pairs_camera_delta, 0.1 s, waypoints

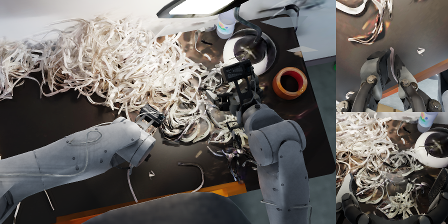R 162 -76 882, -29 -58 76, 94 -32 11, 121. L -89 116 972, -1 20 98, 82 56 -11, 4. Camera 1044, 0 -26 -97

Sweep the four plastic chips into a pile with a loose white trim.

L: position x=-64 y=-20 z=-2 rotation rx=+0.4 ry=+2.4 rz=+11.3 grip=-4
